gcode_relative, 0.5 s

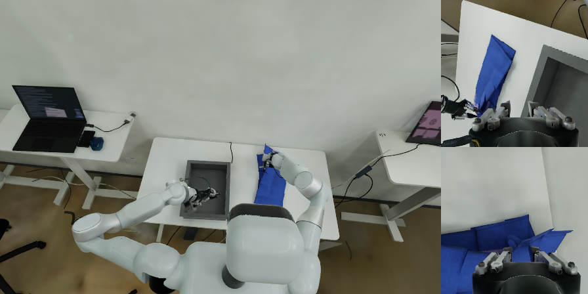R 753 -227 62, 53 12 -84, 85 -17 50, 30. L 422 71 200, 33 -63 -71, -25 67 -70, 30. Camera -105 45 1452, 56 2 -83, 8 -100 2

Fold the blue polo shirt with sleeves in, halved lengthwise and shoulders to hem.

T1 G91 G1 X9.3 Y-6.2 Z0.3 A-0.8 B0.7 C3.3 S30.4
T2 G91 G1 X0.0 Y0.0 Z0.0 A0.0 B0.0 C0.0 S30.4
